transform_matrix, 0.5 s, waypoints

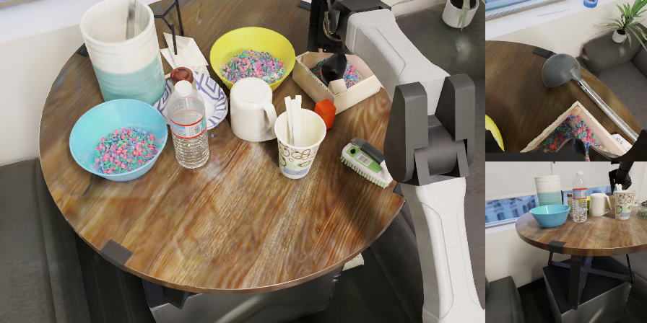R 588 -196 83, 57 -46 -68, -59 -80 4, 57. Camera -1 324 792, 50 -27 -82, -47 -88 0
matrix: 0.567 -0.592 0.573 0.588 -0.379 -0.805 -0.457 -0.196 0.731 0.042 -0.681 0.083; gripper: 0.057

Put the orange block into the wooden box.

matrix: 0.524 -0.710 0.470 0.560 -0.513 -0.704 -0.491 -0.182 0.680 0.016 -0.733 0.133; gripper: 0.058
